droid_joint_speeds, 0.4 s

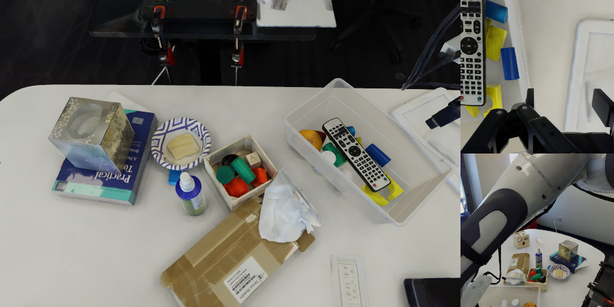R joints 47 56 0 -76 3 124 13, 464 515 166, -15 -9 -98, -51 86 0, 65. Camera 810 64 687, -45 0 -89, 1 100 0

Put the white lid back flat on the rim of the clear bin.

[0.13, 0.10, -0.03, -0.05, -0.03, 0.34, 0.17, 0.27]
